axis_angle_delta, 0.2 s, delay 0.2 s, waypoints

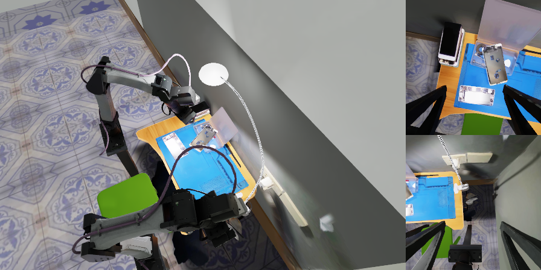R 272 -359 311, 46 -1 -89, -1 -100 1, 90. L 352 159 174, 37 9 -92, 28 -96 2, 90. Camera 144 -506 1074, 22 50 -84, 91 -41 0

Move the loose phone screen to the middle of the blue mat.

left position: 2.4 -4.4 -2.0; rotation: -0.14 -0.41 0.90 4.4
